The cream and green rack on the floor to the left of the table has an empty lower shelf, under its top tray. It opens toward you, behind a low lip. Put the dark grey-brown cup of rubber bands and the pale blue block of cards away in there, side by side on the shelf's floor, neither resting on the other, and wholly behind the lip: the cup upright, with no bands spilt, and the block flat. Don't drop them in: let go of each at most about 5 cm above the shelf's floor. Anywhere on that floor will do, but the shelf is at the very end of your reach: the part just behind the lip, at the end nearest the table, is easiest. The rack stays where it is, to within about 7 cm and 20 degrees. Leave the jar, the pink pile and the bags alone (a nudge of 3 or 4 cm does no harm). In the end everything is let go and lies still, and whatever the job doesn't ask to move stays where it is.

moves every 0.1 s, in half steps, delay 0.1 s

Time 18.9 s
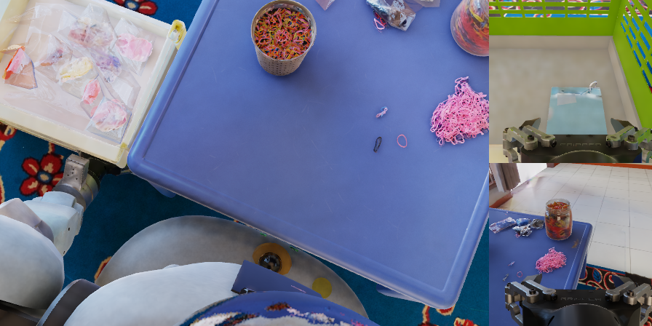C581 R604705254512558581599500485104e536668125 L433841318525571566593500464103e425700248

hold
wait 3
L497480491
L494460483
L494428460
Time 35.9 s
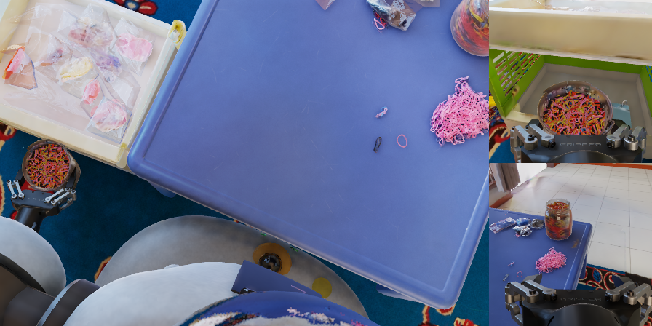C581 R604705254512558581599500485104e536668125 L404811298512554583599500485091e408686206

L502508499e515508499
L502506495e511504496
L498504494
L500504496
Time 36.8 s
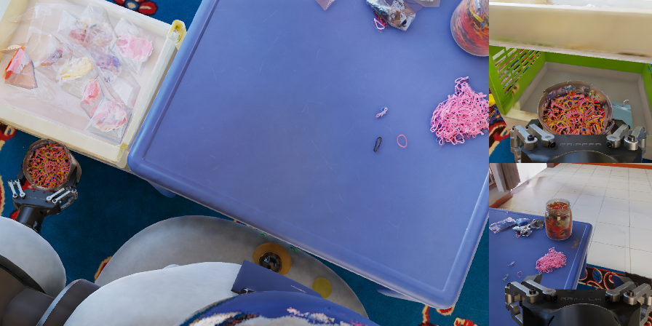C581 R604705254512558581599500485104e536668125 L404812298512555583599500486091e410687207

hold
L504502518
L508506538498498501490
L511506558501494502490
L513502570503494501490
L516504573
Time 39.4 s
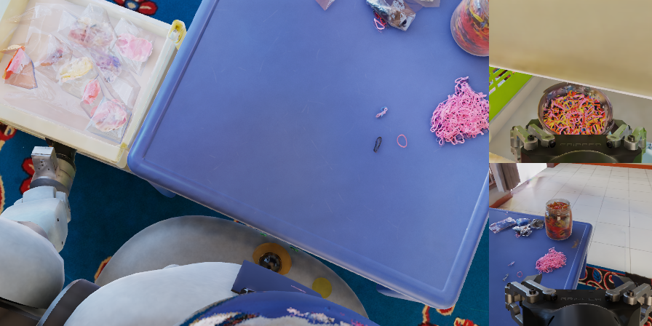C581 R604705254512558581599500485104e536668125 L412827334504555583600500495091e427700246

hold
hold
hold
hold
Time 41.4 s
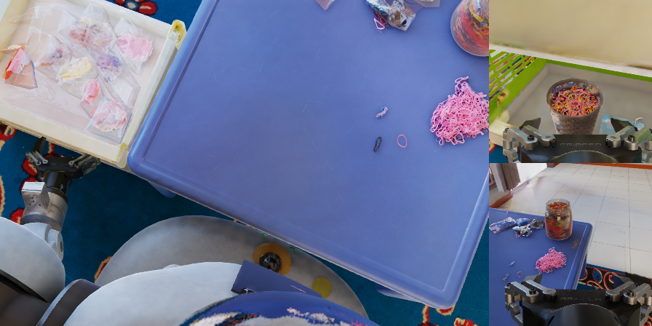C581 R604705254512558581599500485104e536668125 L410817313503555583600500496103e416692214

L502432431
L502444444
L502460459
L502480482
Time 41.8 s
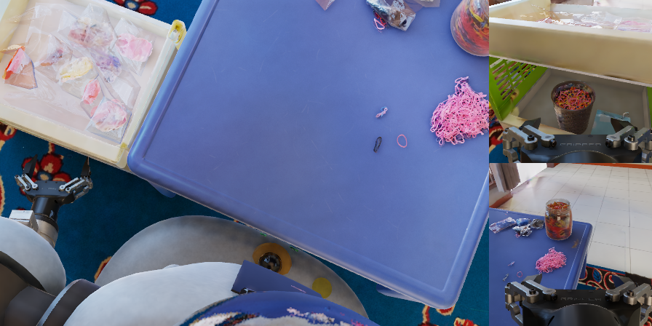C581 R604705254512558581599500485104e536668125 L410806301504555583600500496103e411684200

L500492496
Le493498503
hold
hold
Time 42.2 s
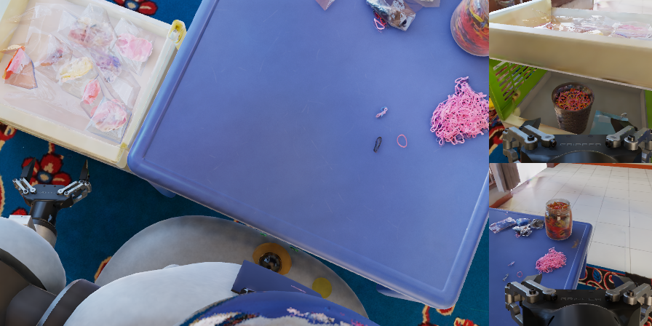C581 R604705254512558581599500485104e536668125 L410805301504555583600500496103e410682198

hold
hold
hold
hold
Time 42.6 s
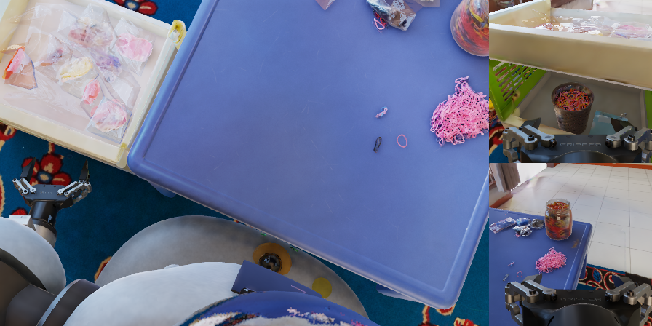C581 R604705254512558581599500485104e536668125 L410805301504555584600500496103e409682198

hold
hold
hold
hold
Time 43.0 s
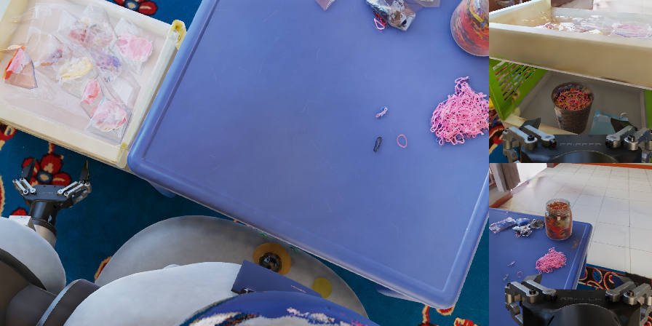C581 R604705254512558581599500485104e536668125 L410805301504555584600500496103e409682198

hold
hold
hold
hold
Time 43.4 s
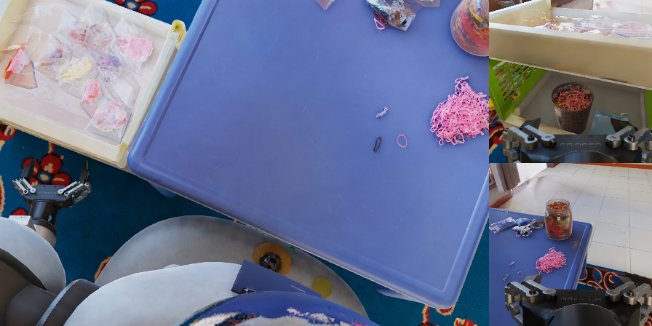C581 R604705254512558581599500485104e536668125 L410805301504555584600500496103e409682198

done
